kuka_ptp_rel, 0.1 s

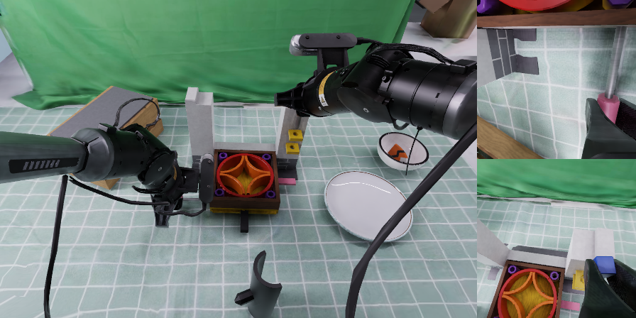R joints 31 99 -78 -40 27 49, 444 -97 214, 75 10 -65, 12 -99 -1, 16. L joints -29 104 -58 18 30 50, 354 148 30, 34 -1 -94, -94 2 -34, 19. Camera 12 29 517, 69 -2 -73, 1 -100 3

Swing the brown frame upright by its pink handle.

R: GRIP(0.4)
L: PTP_REL {A1 -0.43, A2 -1.03, A3 0.08, A4 0.92, A5 0.48, A6 -1.00}
L: GRIP(0.0)
